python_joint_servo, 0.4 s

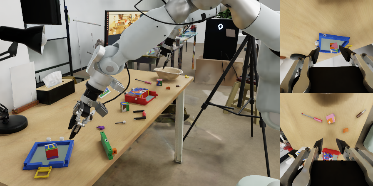R joints 62 50 -107 81 -136 24 50, 619 -259 141, 29 8 -95, -96 3 -29, 46. L joints -59 -58 145 -66 -6 -14 28, 656 548 73, 39 35 -85, -71 71 -3, 63. Camera 121 1120 484, 40 -86 -33, -91 -42 0
right.servo_j([1.080, 0.864, -1.866, 1.422, -2.376, 0.416, 0.879])
right.gripper.move(0.046)
left.servo_j([-1.036, -1.015, 2.532, -1.156, -0.101, -0.248, 0.480])
left.gripper.move(0.063)

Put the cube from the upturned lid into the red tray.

right.gripper.move(0.047)
left.servo_j([-0.958, -1.005, 2.513, -1.001, -0.105, -0.344, 0.486])
left.gripper.move(0.064)
